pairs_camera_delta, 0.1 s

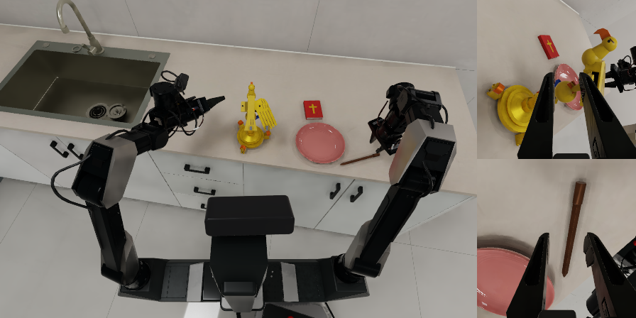R 445 -44 857, 11 37 92, 36 85 -38, 29. L -58 -181 809, 80 -41 43, 47 0 -88, 24. Camera 798, -2 -50 -87

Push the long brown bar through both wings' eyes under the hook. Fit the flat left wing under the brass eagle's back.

R: position x=+28 y=+5 z=+16 rotation rx=-5.3 ry=-0.8 rz=+5.4 grip=+1 | L: position x=-21 y=-16 z=-8 rotation rx=+0.1 ry=-9.0 rz=-0.5 grip=-1
